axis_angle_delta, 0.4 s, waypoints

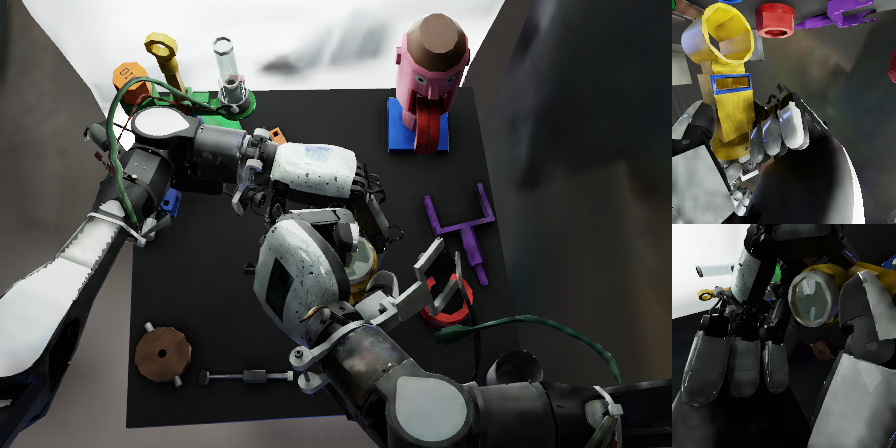R 373 -27 206, 23 -14 -96, -62 -78 -4, 55, tips 40 107 64, 43 26 70, 24 70 -1, 38 69 -17, 50 68 -32. L 385 -23 138, -91 -30 -30, 28 -95 11, 40, tips 22 -100 77, 22 -32 79, 20 -72 15, 37 -71 4, 53 -69 -8. Camera 150 -3 854, 37 -2 -93, -3 -100 0

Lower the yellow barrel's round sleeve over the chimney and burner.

right position: -0.6 0.4 6.5; rotation: 0.55 -0.83 0.10 0.4; gripper: 6.2; thumb: 0.0 0.0 0.0; index: 0.0 0.0 0.0
left gripper: 0.0; thumb: 0.0 0.0 0.0; index: 0.0 0.0 0.0
